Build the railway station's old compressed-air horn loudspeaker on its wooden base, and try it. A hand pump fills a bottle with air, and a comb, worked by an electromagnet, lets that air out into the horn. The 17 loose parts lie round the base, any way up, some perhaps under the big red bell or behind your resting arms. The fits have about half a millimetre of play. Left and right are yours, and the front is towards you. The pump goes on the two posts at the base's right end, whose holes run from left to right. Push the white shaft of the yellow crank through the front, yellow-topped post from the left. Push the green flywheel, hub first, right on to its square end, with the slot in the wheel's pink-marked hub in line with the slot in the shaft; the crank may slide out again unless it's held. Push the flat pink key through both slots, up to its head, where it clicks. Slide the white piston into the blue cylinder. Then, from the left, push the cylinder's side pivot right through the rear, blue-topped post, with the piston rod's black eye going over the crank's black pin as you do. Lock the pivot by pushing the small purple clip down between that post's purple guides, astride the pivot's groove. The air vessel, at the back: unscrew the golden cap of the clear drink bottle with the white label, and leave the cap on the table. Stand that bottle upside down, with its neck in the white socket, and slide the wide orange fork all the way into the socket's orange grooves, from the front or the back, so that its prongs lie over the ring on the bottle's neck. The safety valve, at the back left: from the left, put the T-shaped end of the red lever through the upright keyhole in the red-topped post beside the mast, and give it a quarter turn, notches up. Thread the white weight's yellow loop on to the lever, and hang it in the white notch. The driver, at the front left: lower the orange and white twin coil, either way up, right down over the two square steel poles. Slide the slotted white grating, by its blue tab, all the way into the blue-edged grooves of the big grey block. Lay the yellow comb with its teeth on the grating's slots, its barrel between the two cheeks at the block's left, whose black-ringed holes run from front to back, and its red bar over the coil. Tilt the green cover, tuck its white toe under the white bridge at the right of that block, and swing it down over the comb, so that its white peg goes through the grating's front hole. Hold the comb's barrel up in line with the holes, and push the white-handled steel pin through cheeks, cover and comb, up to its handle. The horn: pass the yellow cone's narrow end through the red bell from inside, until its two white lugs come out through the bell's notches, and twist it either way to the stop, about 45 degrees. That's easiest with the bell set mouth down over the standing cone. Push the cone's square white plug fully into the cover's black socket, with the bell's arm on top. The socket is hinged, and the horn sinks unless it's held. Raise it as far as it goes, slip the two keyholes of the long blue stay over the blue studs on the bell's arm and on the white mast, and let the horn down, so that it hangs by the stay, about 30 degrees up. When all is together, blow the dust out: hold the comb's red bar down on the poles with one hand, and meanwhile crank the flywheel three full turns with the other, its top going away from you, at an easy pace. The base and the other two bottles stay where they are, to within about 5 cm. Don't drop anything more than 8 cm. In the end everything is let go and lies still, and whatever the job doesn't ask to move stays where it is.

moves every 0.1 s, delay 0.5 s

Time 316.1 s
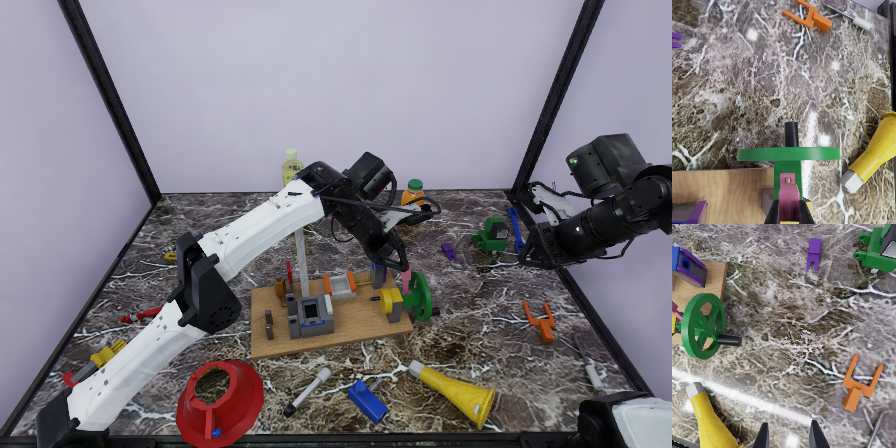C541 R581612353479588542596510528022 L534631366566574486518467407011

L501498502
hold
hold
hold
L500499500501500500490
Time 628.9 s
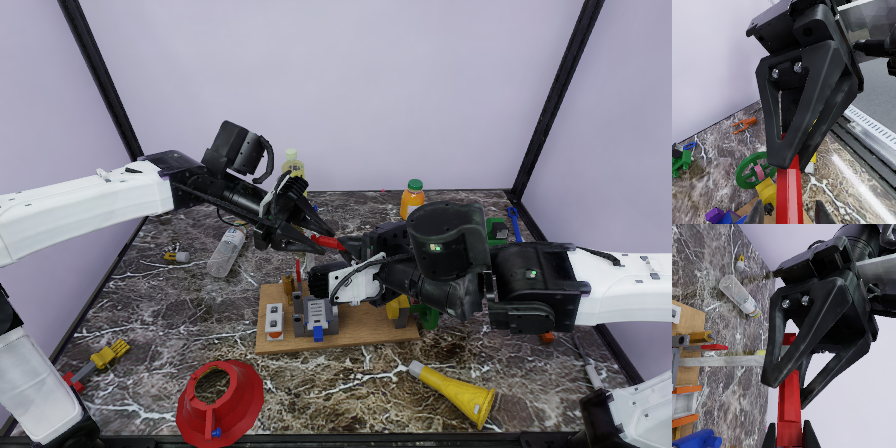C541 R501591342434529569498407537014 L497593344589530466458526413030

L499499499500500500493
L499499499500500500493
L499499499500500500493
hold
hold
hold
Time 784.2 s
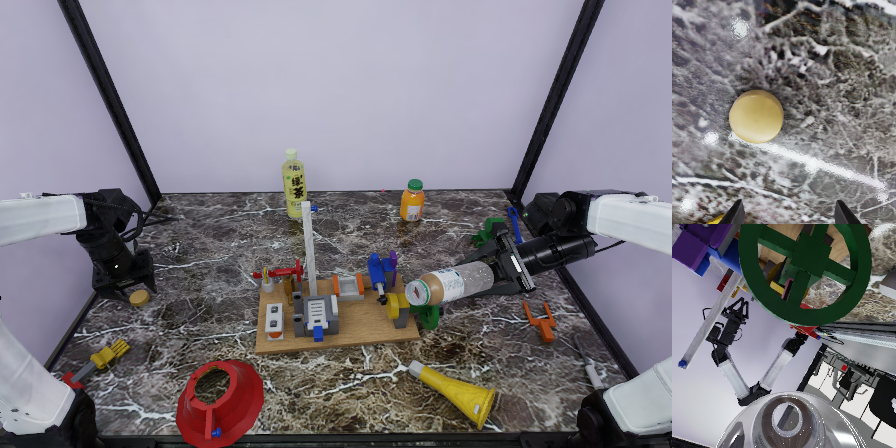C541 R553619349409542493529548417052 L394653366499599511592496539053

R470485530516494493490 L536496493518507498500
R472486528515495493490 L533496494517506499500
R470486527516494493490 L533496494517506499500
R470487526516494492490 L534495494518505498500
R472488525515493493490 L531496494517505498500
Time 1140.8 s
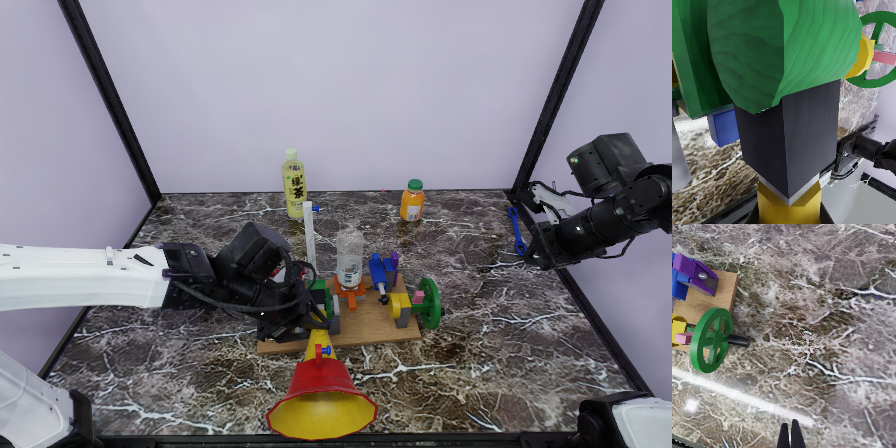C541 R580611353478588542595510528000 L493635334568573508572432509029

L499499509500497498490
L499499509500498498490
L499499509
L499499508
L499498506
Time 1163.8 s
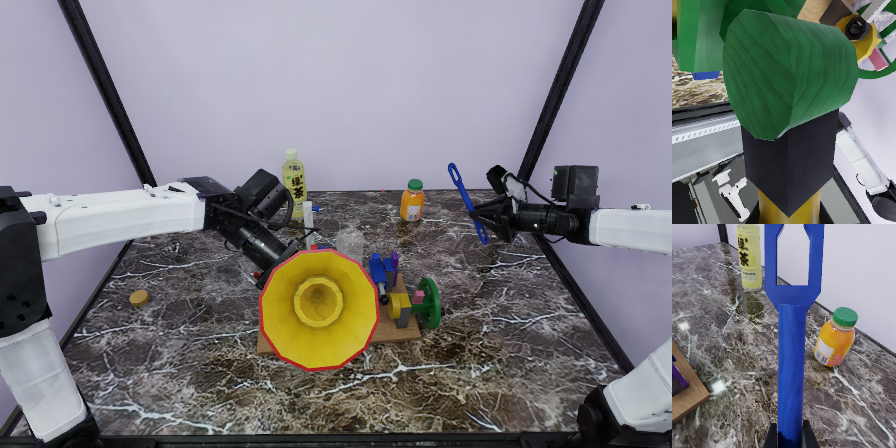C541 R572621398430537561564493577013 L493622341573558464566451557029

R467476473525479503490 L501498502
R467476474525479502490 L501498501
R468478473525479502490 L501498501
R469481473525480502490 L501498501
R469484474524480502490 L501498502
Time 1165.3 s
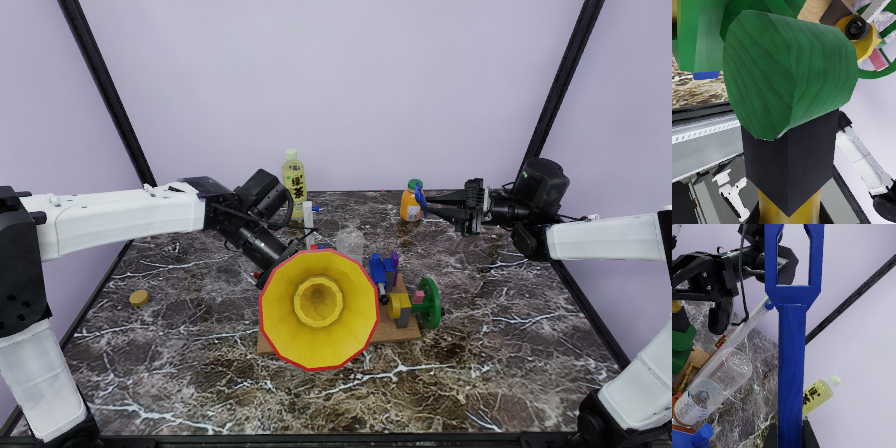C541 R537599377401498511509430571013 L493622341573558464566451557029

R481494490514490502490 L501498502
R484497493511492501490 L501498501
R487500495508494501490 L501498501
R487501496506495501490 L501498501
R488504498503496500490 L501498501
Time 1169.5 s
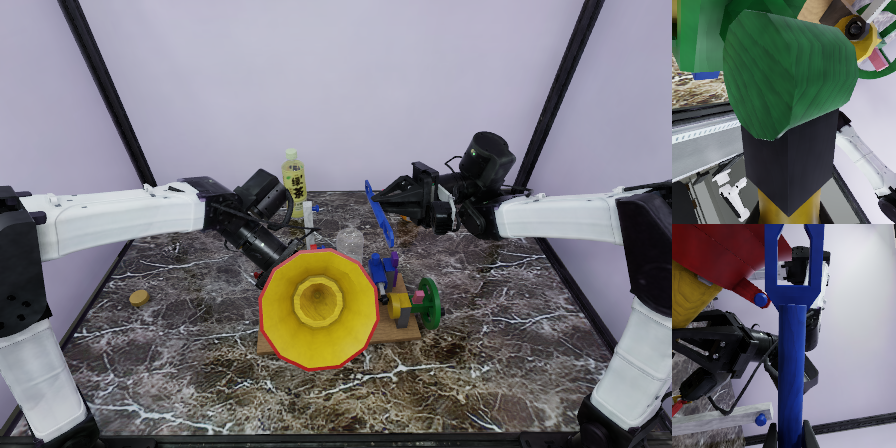C541 R513588362406496466496402521013 L493622341573558464566451557029

R482505508 L501498501
R483504508 L501498501
R487503507 L501498501
R489502507 L501498501
R489501507 L501499501
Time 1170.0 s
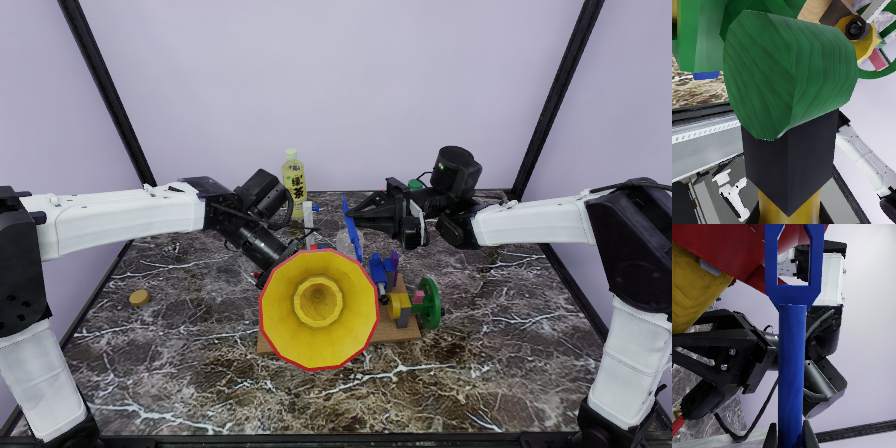C541 R503595361406497467495403523013 L493622341573558464566451557029

R487502506 L501498501
R487503505 L501498501
R488503506 L501498501
R490503506 L501498501
R492503507 L501498501
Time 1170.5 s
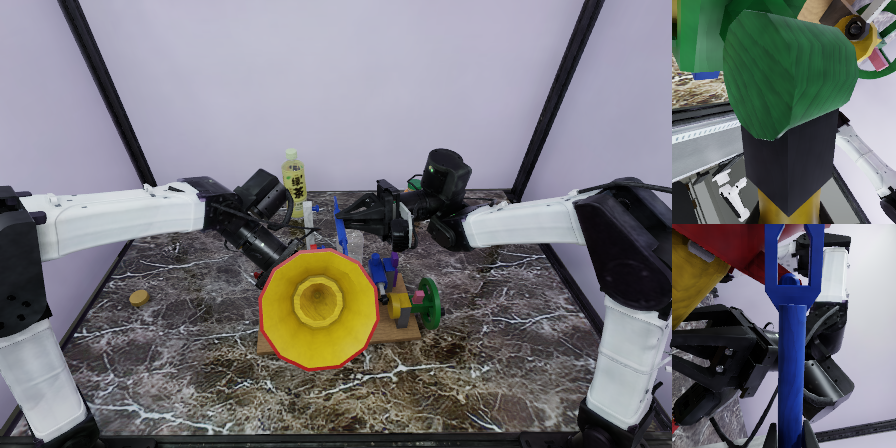C541 R499596361405496468496403523013 L493622341573558464566451557029

R493503506 L501498501
R494503506 L501498501
R495503506 L501498501
R495503506 L501498501
R495503506 L501498501
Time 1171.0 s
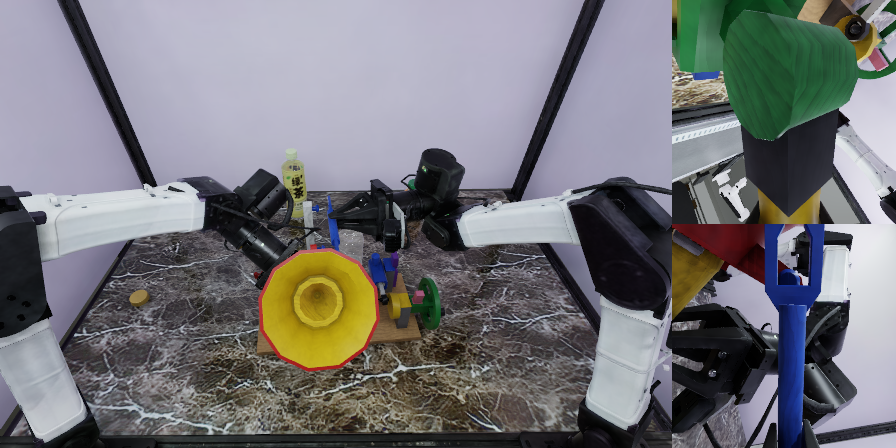C541 R496595361405496468497403522013 L493622341573558464566451557029

R496503505 L501498501
R498502503 L501498501
L501498501
L501499501
L501499501
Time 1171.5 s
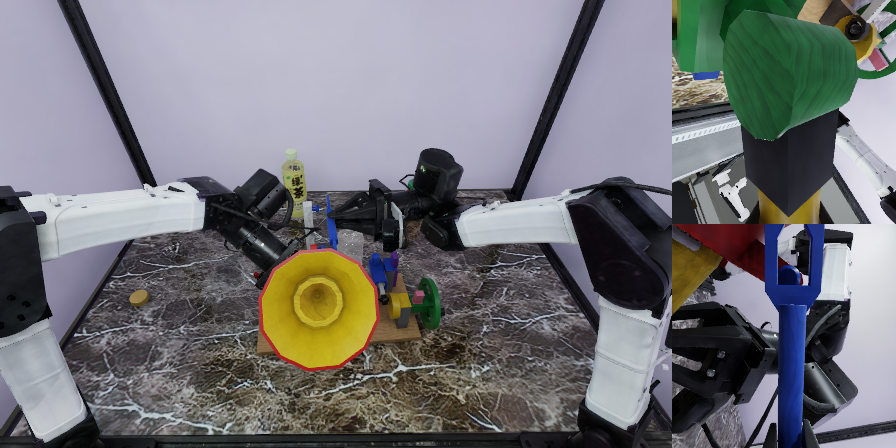C541 R495596362405496468497403522013 L493622341573558464566451557029

L501498501
L501498501
R499500499 L501498501
R498499499 L501498501
R496499498 L501498501
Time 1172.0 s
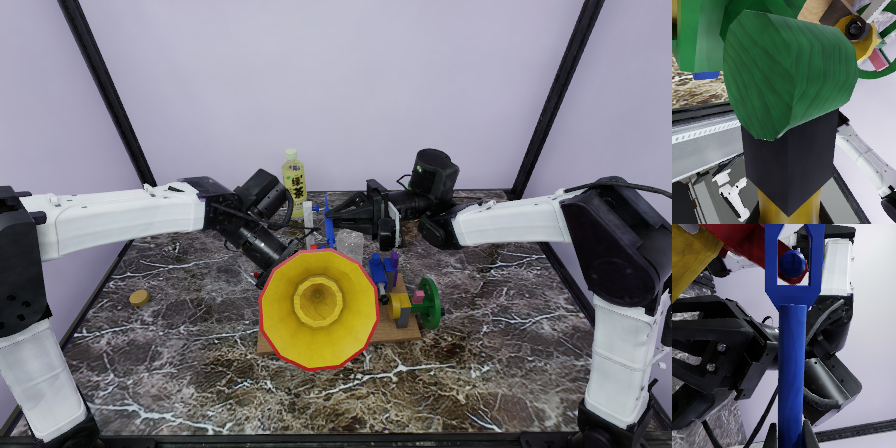C541 R495596363405496469497403522013 L493622341573558464566451557029

R494499497 L501498501
R495500498 L501498501
R495501499 L501498501
R497501500 L501498501
L501498501
L501498501
L501498501
L501498501
L501498501
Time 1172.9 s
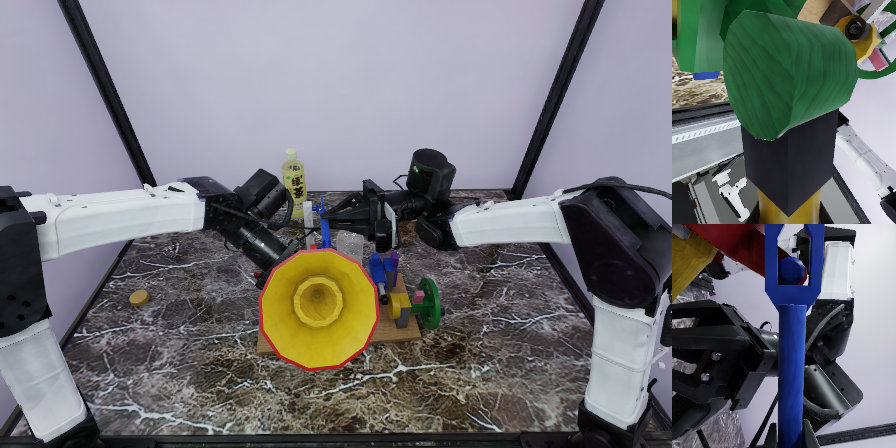C541 R493596361405496468497403522013 L493622341573558464566451557029

L501498501
L501498501
L501499501
L501498501
L501498501
L501498501
L501498501
L501498501
L501498501
R498500500 L501498501
R497500500 L501498501
R497500500 L501498501
R497499500 L501499501
R498500500 L501498501
R498500500 L501498501
R498500500 L501499501
R498500500 L501498501
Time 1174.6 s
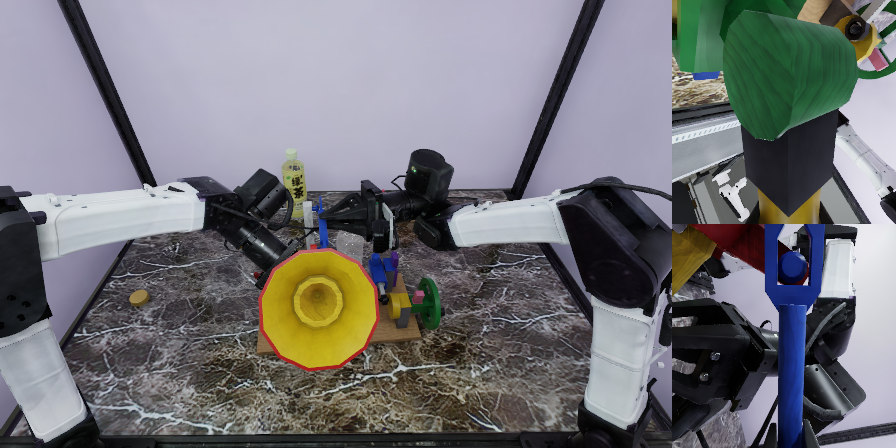C541 R492596361405496468496403522013 L493622341573558464566451557029

R497500500 L501498501
R497499501 L501499501
R497498501 L501498501
R498498501 L501498501
R498498501 L501498501
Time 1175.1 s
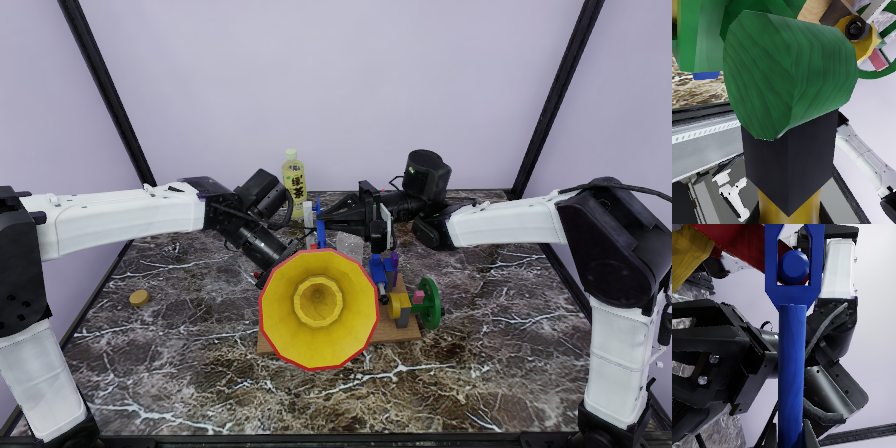C541 R491596361405496468496403522013 L493622341573558464566451557029

R498499500 L501498501
L501498501
R498500500 L501499501
L501498501
R498499500 L501498501
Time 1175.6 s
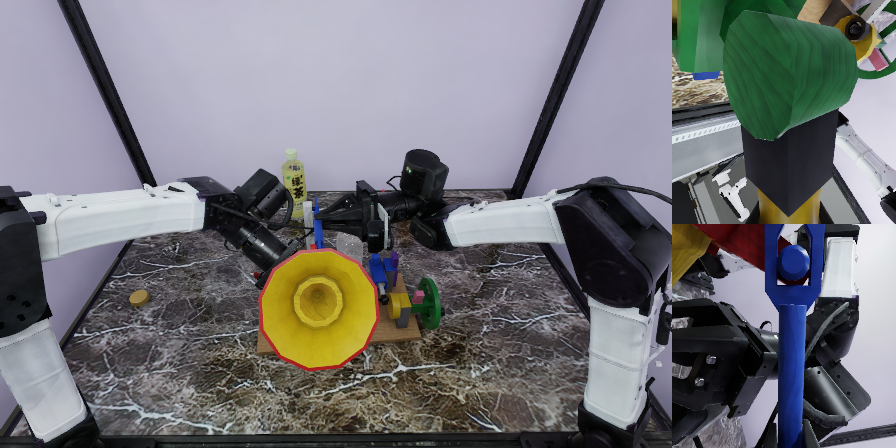C541 R490596361405496468496403523013 L493622341573558464566451557029

R498498500 L501499501
R498498501 L501498501
R498499501 L501498501
R497499500 L501498501
R498499500 L501499501
R498500500 L501498501
R498500500 L501498501
R498500500 L501498501
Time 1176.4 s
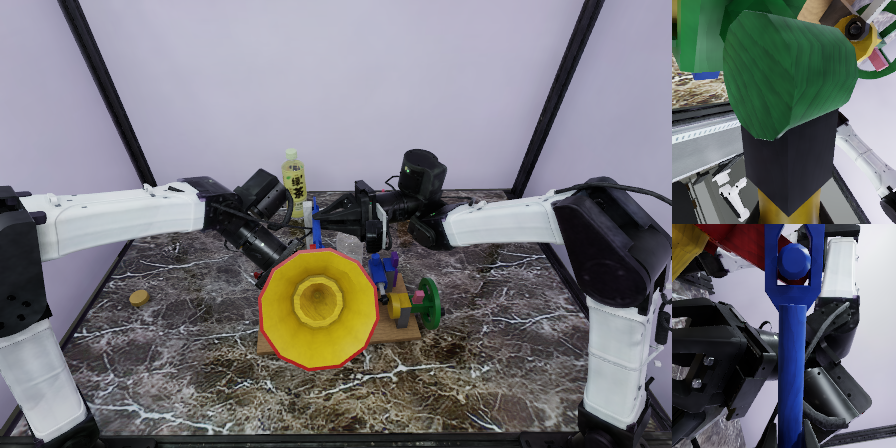C541 R489596361405496468496403522013 L493622341573558464566451557029

L501499501
L501499501
L501498501
L501498501
L501499501
L501498501
L501498501
L501499501
L501499501
L501498501
R500501500 L502498501
R500502499 L501499501
R500502499 L501499501
R500502499 L502498501
R500502499 L502498501
R500502499 L502499501
R500502499 L502498501
R500502499 L502498501
R501502499 L502498501
R501503499 L502499501
R501503499 L502499501
R501502499 L502498501
R500502499 L502498501
L502498501
L502499501
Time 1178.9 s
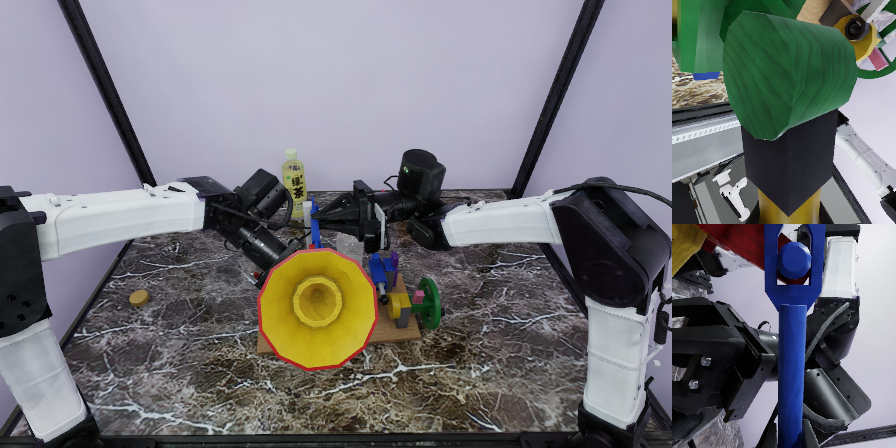C541 R489596361405496469497402522013 L493622341573558464566451557029

L502498501
R501501499500499500524 L502499501
R501500499500499500523 L502498501
R501500499500499500521 L502499501
R503499501 L502499501
R504499502 L502498501
R504499502 L502499501
R503499500 L502499501
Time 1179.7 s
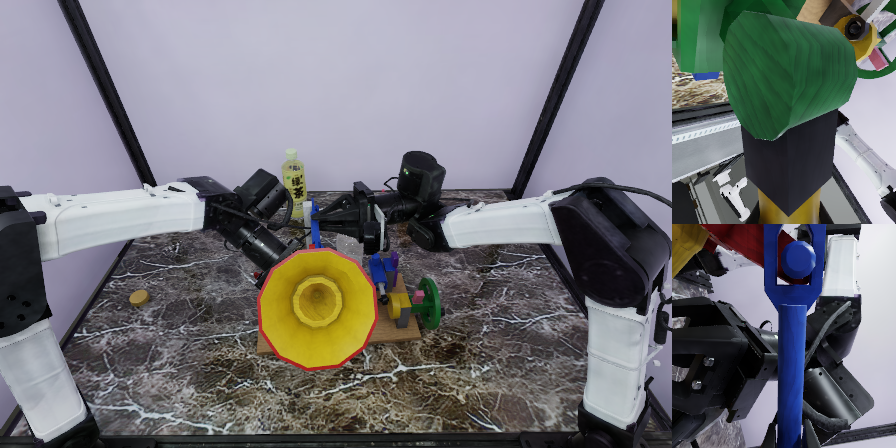C541 R488597361405496469497403523024 L493622341573558464566451557029

R503499501 L502499501
R505499503 L502498501
R508499506 L502498501
R514499507 L502498501
R519499507 L502499501
R521499506 L502499501
R520499504 L502499501
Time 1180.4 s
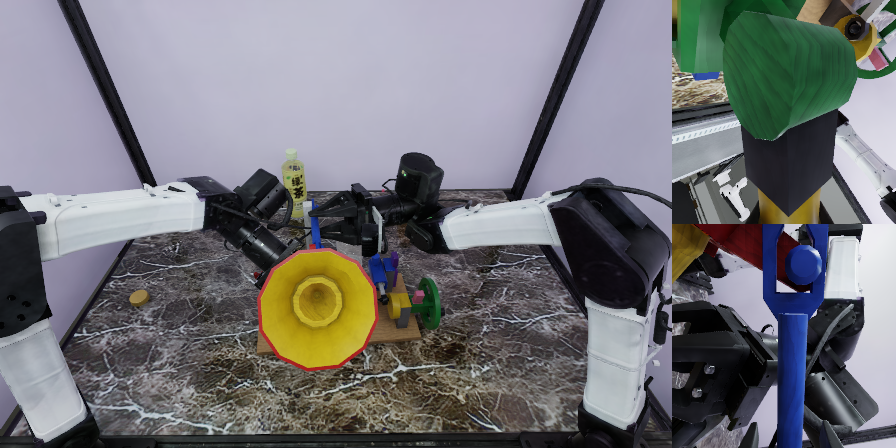C541 R488597360405496469497403523034 L493622341573558464566451557029

R518495501 L502499501
R515493499 L502498501
R513492497 L502498501
R510491496 L502498501
R510490497 L502498501
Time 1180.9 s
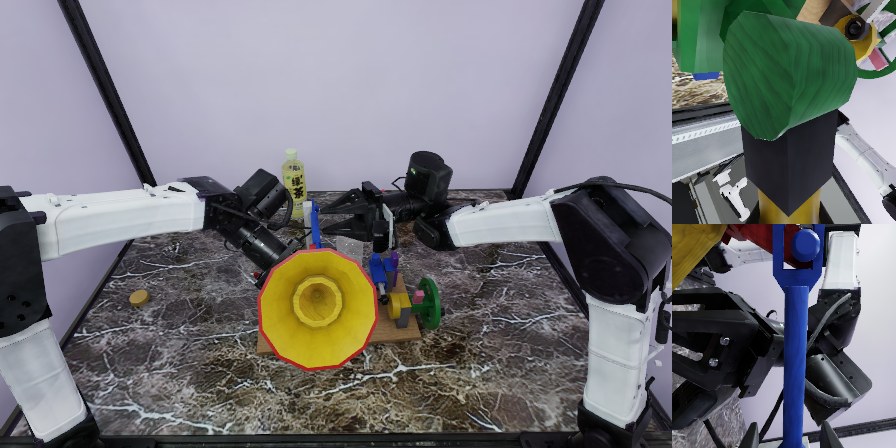C541 R493598364405497470496403523034 L493622341573558464566451557029

R511489497 L502498501
R512489498 L502498501
R511489498 L502498501
R508488496 L502498501
R505487495 L502498501
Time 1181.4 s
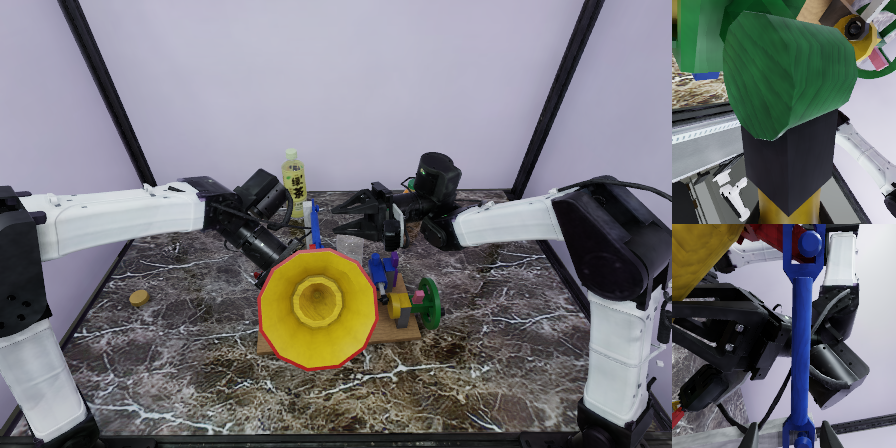C541 R497600366405497469496403524034 L493622341573558464566451557029

R504487494 L502499501
R504487495 L502498501
R503487495 L502499501
R503488495 L502499501
R503489496 L502498501
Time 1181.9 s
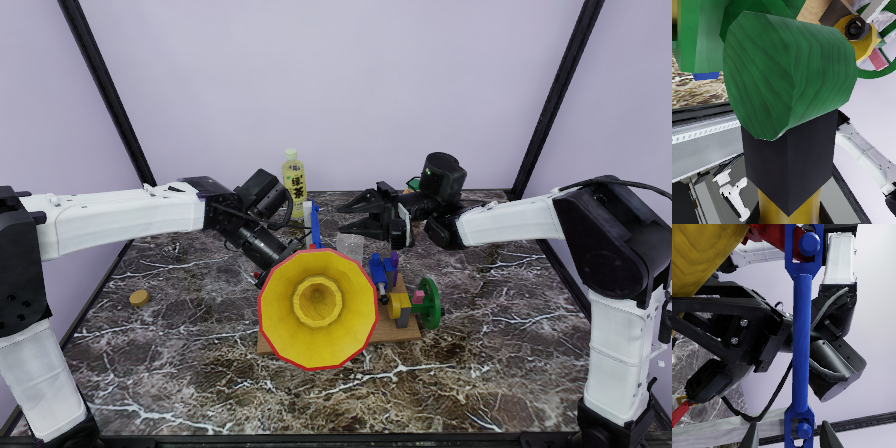C541 R500600367405497469496403524034 L493622341573558464566451557029

R502494498 L502498501
L502498501
R499503501 L502499501
R499504502 L502498501
R499504502 L502498501
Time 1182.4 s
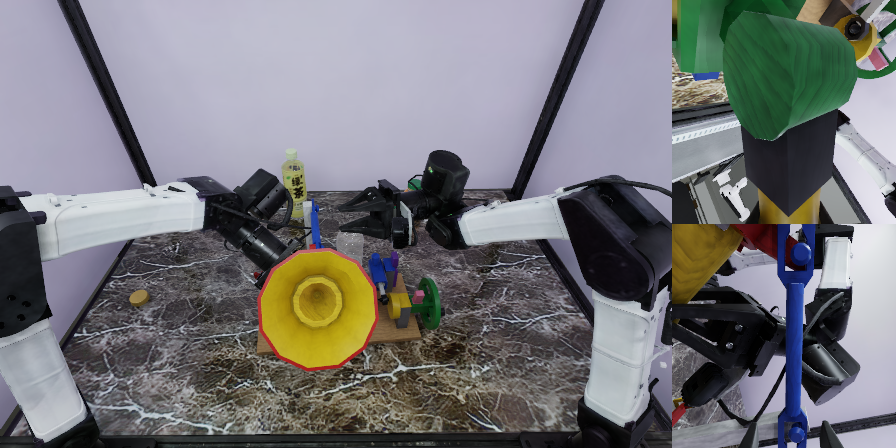C541 R500598366405496468496403523035 L493622341573558464566451557029

R499503502 L502498501
R499503502 L502499501
R499503501 L502499501
R499503501 L502499501
R499503501 L502498501
R500503501 L502498501
R499503501 L502499500
R500503501 L503499498499500499490
R499503501 L503500497502500499490
R500503501 L503502496504500499490
R499503501 L503503495506500499490
R499503501 L503504494508501500490
R500503501 L503505494510501500490
L503506493510501501490
L503506493511501501490
L503506494511501501490
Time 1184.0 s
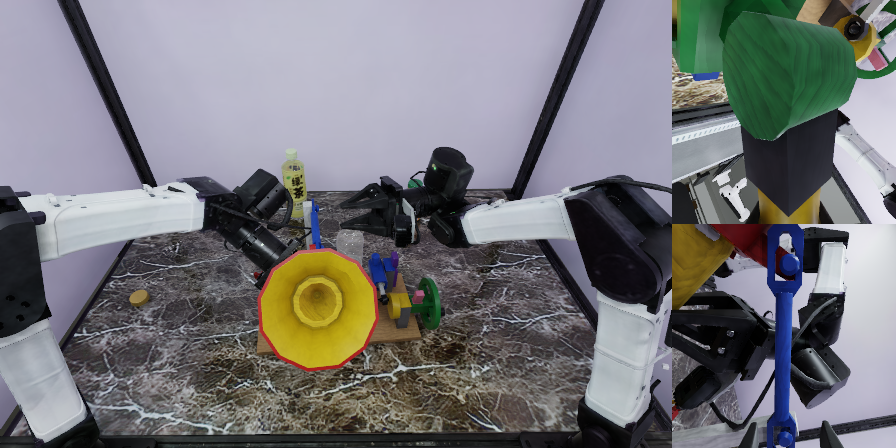C541 R501596365405496468497402522035 L493622341574558465566451557029

L503506494511501501490
L502506494511501500490
L502506494509502500490
L502505495508502500490
L502504495506502500490
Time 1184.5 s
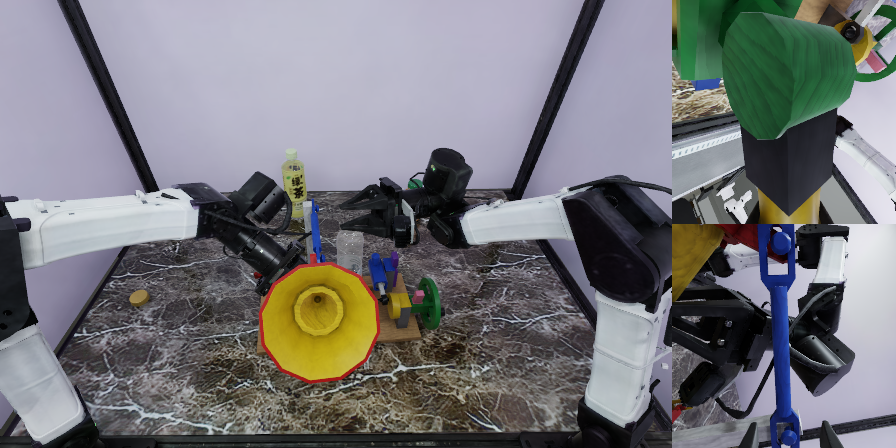C541 R501597365405496468497403523035 L493624340573561470566447553029

L502503495505502500490
L502503496505502500490
L502503496504502500490
L502503496504502500490
L502503496504502500490
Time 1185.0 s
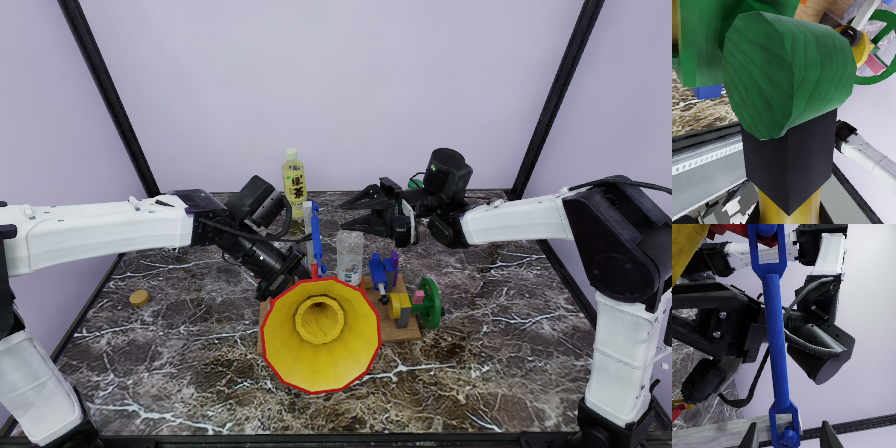C541 R501597365405496468497403523035 L493625340573564475566443549029

L502503496504502500490
L502503496504502500490
L502503496504502500490
L502503496504502500490
L502503496504502500490
L502503496504502500490
L502503496504502500490
L502503496505502500490
L502504496506502500490
L502505497507502500490
L501506497508501500490
L501506498508501500490
L501506498508501500490
L501505498506501501490
L501505499506501501490
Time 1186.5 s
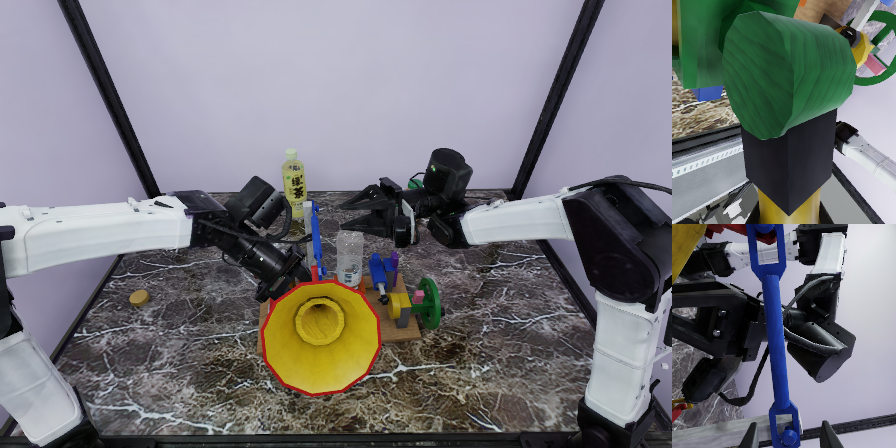C541 R501597365405496468497403523035 L493625340573564476566443548029

L501504499505501501490
L501504499505501501490
L501504499505501501490
L501504499505501501490
L501504499505501501490
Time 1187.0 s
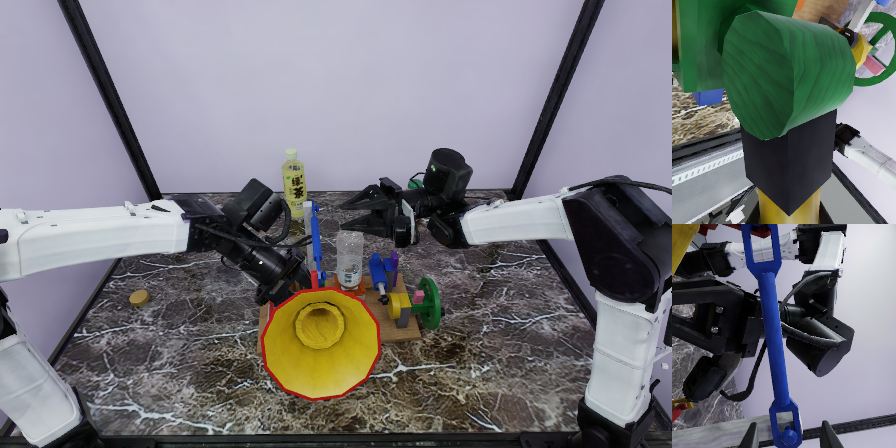C541 R501597365405496468497403523035 L493626339573565479566441546029

L501504499505501501490
L501504499505501501490
L501504499505501500490
L501504499505501500490
L501504499505501501490
L501504499505501501490
L500503500503501500490
L499501502502500500490
L499501502502500500515
L499501502502500500515
L499501501502500500512
L504498483496506498500
L506498480496507498500
L506498481496507498500
L504498484497506498500
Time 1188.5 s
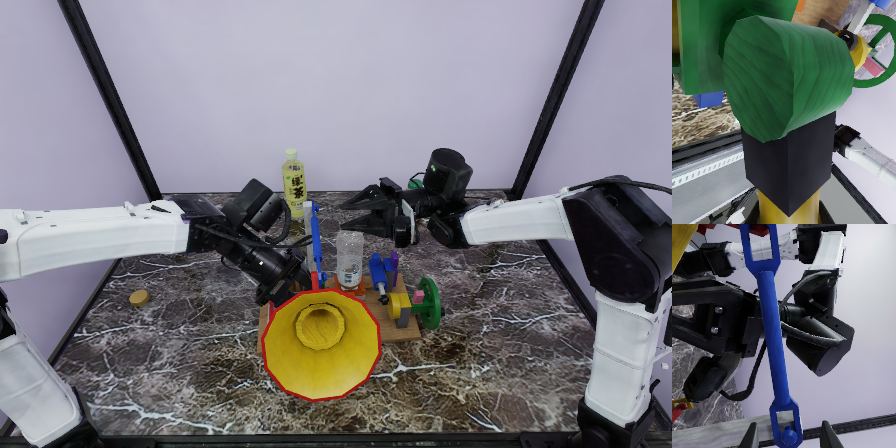C541 R501597365405496468497403523035 L492626342573567483566440546035

L503498485497505498500
L499496488496504499500
L495494491496503499500
L486487495496502499500
L477480498496501500500
L474476499497501500500
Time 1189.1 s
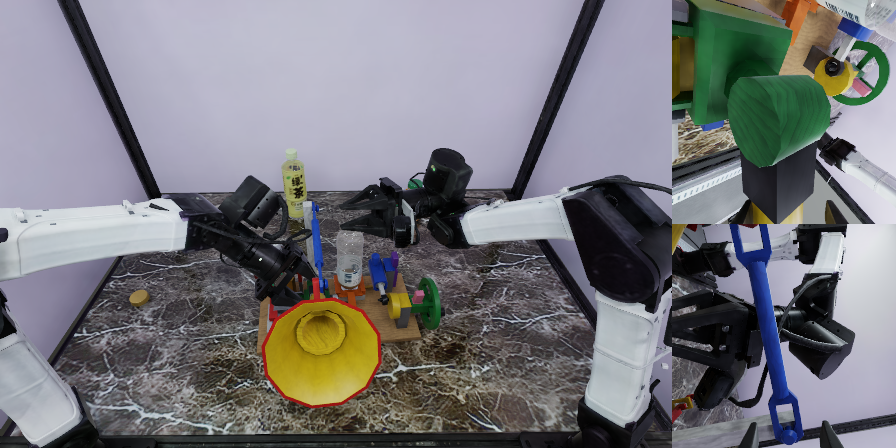C541 R501597365405496468497403523035 L492627344573567486565439545042

L473472502
L481477499
L487485495497501499500
L492491494496501500500
L494493495496500499500
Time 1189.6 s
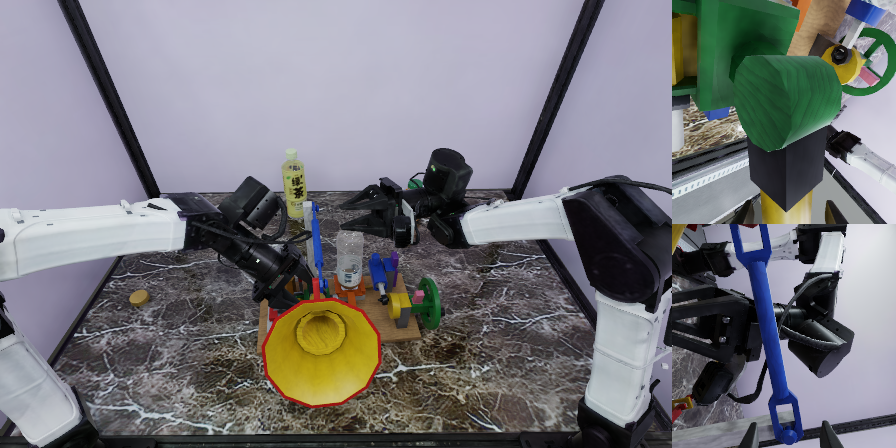C541 R501597365405496468497403523035 L490626342572567483567440544042

L494492497496500499500
L495492497497500499500
L495493498
L497493499
L499495499
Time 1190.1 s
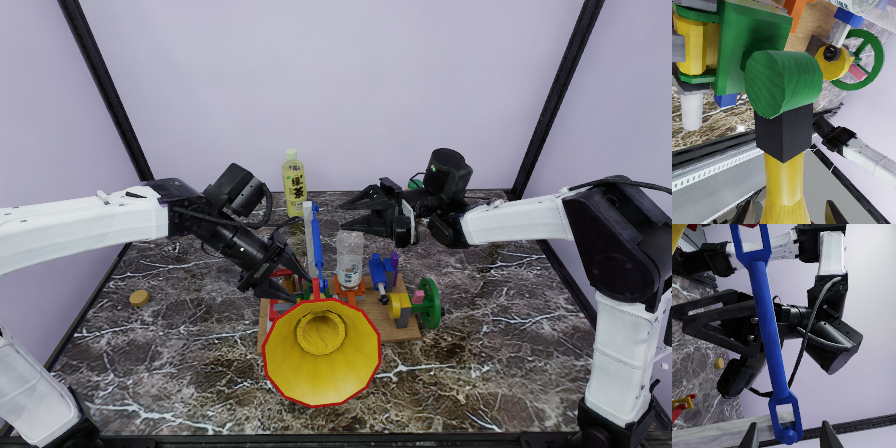C541 R501597365405496468497403523035 L486621343572567483567439543042

L500498500
hold
hold
hold
hold
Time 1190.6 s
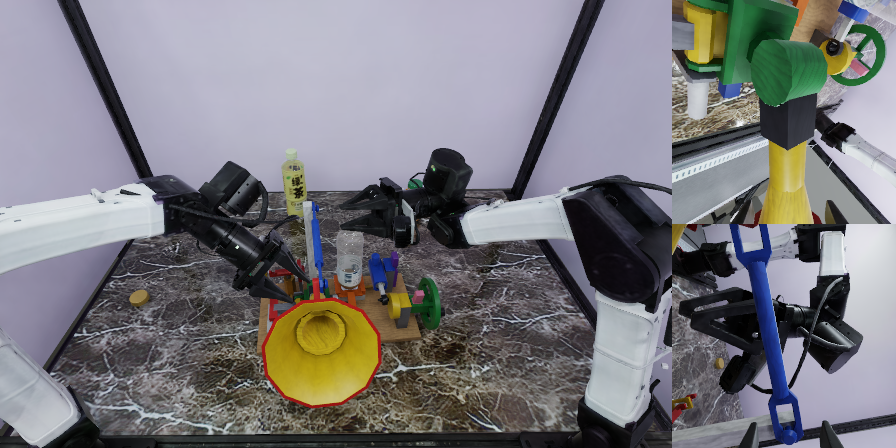C541 R501597365405496468497403523035 L484619342573566481566440545042

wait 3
R503497500498502498505 L498500502502501502460
R507494500496503497505 L495499504503501504460
R516487499490505493500 L488497508508503510475
R525476497486507491500 L482498512511505515500
R532471496483509488500 L475506515514506521500
R534474496480510486500 L470517515515507525500
R533489497477511484500 L466537513514507528500
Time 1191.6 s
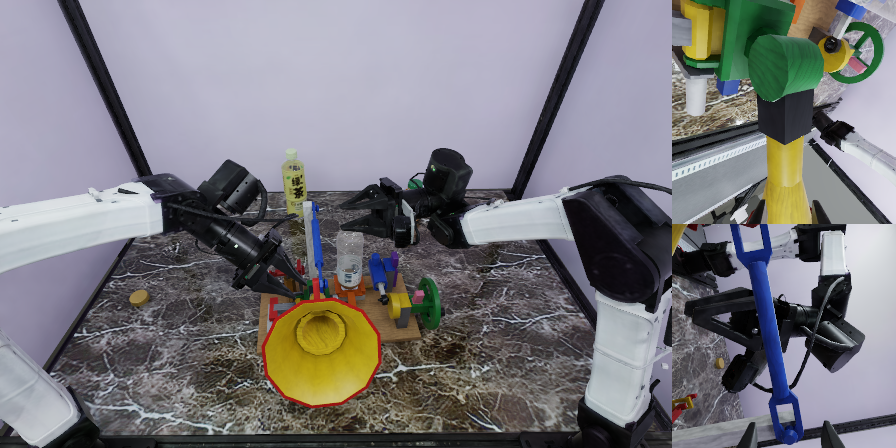C541 R501598365405496468496403523037 L484618342573566481566439544013

R532500498475511483500 L464550513514507528500
R522504499480508486500 L471546511511505523500
R522502497481507487500 L473551511511505522500
R523498495483507488500 L474555512511505521500
R522496494485506489500 L477552511510504519500
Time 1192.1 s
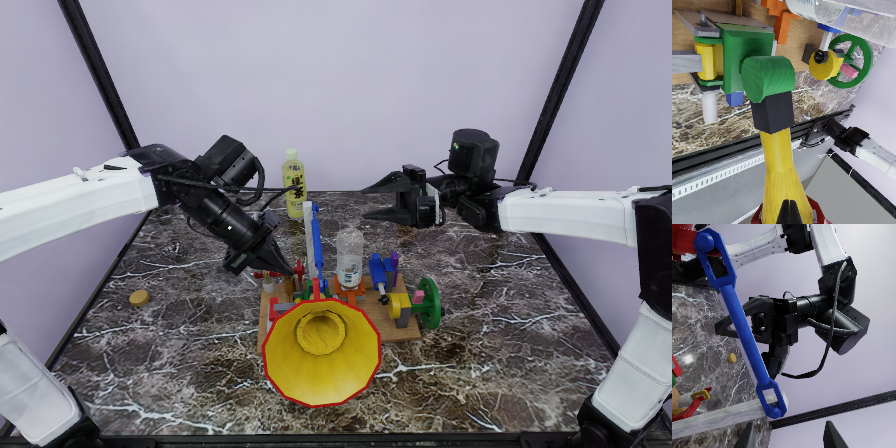C541 R511589365403502476489408538039 L480613347564576488575441529000

R527493493485507489500 L482545512510504516500
R529493492483507487500 L487536513510503513500
R534495491480508486500 L492528511508503510500
R536495490478509485500 L494522508505502508500
R537498486476509484500 L496517506503501506500
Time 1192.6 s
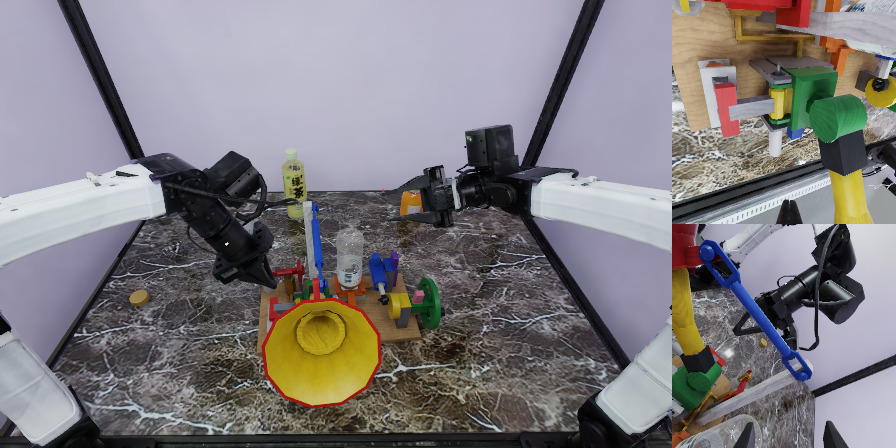C541 R521592366402514486480423561039 L471626349545589495588456517000

R537499484475508484500 L497516504502500506500
R537499484475508484500 L497515502501500506500
R536501485474508484500 L497515502501500505500
R533513486474507484500 L497514501500500505500
R530521486474507485500 L498510500500500503500
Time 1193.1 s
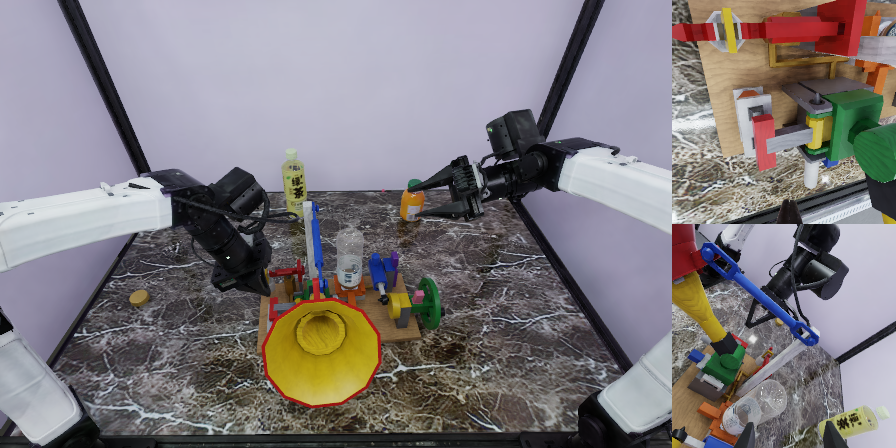C541 R532591367404526493479441578039 L467633352537593501592463510000

R524533486479505488500 L500504500
R518540488483503491500
R512541490487502494500
R509543492491501496500
R508542496494501497500
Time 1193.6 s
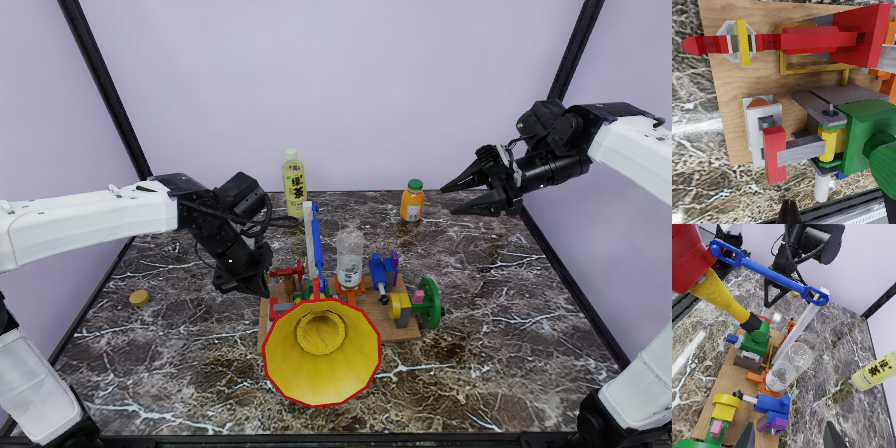C541 R546590365409542497481465592039 L466636353533594502594467510000

R507543499496501497500
R505529501
R504529502500501499500
R505533503499501499500
R506543501497501498500
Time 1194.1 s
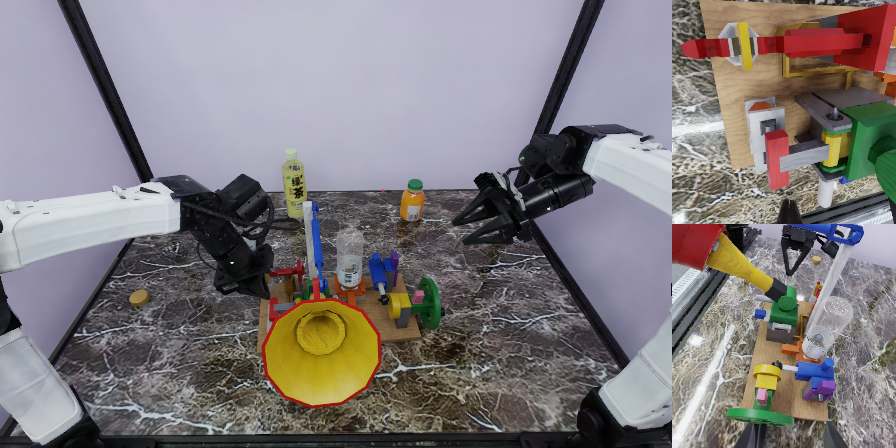C541 R553606362414550493484487598039 L466637353532595503594467510000

R505532502
R504533503499501498500
R505534503499501498500
R506542501497501498500
R505533502497501499500
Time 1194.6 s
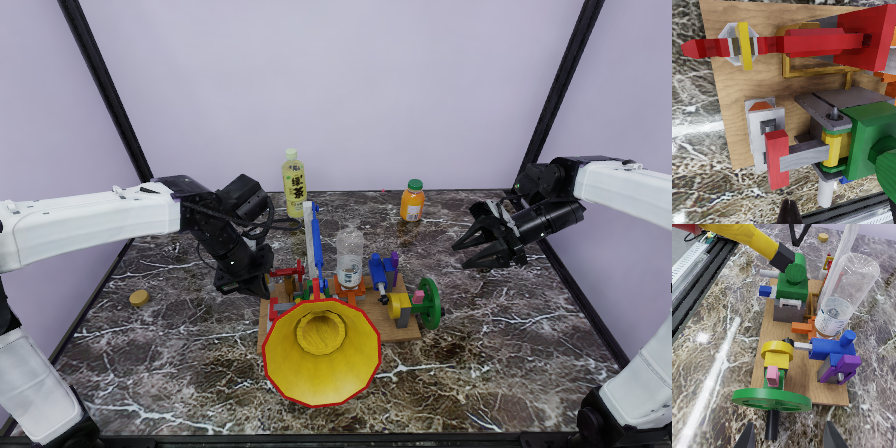C541 R555620361416553492486492599039 L466637353532595503594467510000

R504530502498501499500
R503525502499501499500
R503525501
R503525501498501499500
R503521501
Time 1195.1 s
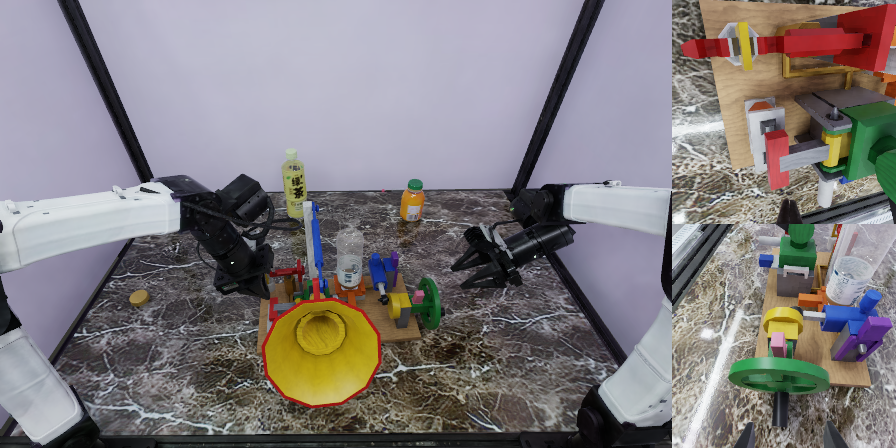C541 R557634360417556491487497599039 L466637353532595503594467510000

R502515501498500500500
R502512500
R501511499497500500500
R501510498
R501510498
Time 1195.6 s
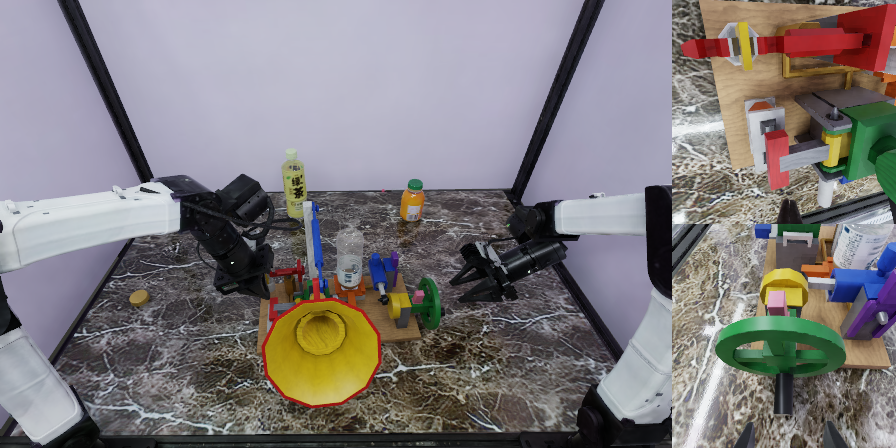C541 R559644361418557491488499599039 L466637353532595503594467510000

R501511497
R501509497
R500506497
R499503498
R499501498
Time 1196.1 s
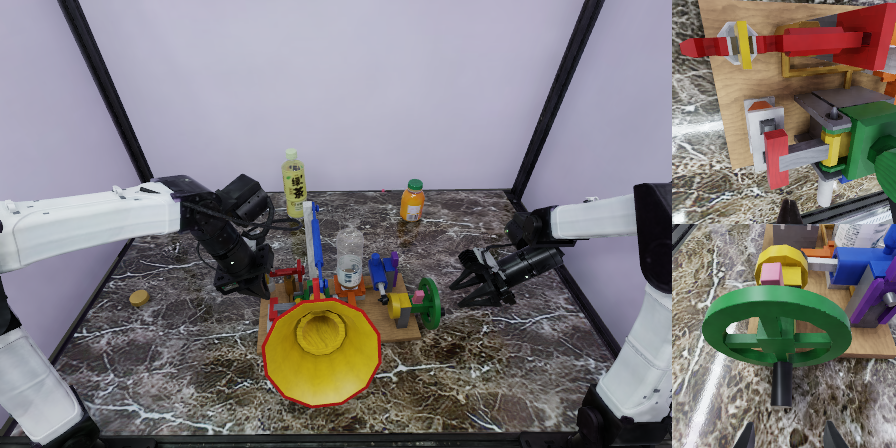C541 R560648361419558492489499599039 L466637353533594502594467510000

R499501497
R499501497
R499501497
R499500497
R499499498
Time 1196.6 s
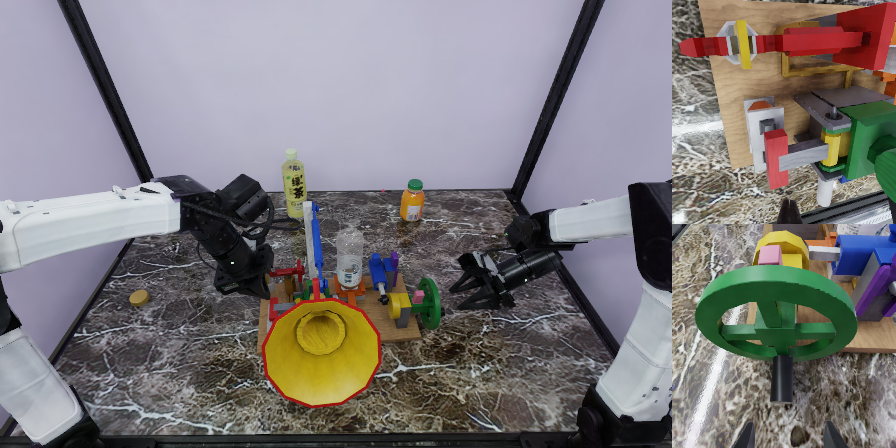C541 R560651361419558492489499599039 L466637353533594502594467510000

R499498498
R499498498
R499498499
hold
hold
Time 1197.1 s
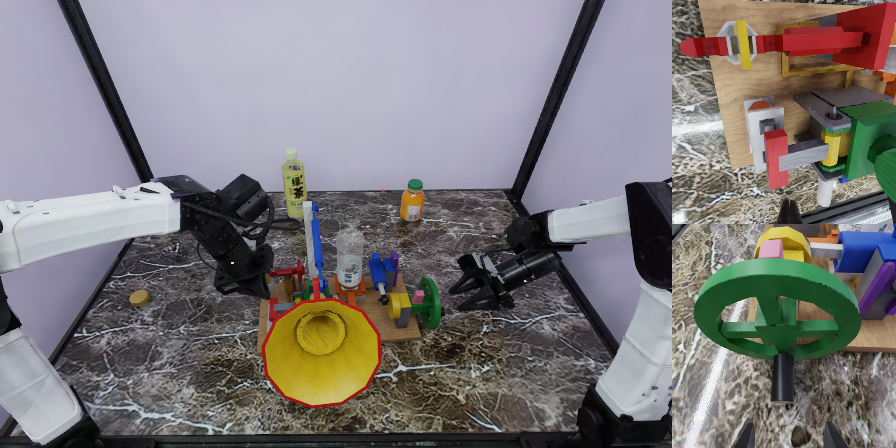C541 R560651361419558491489500599039 L466637353533594502594467510000

hold
hold
hold
hold
hold
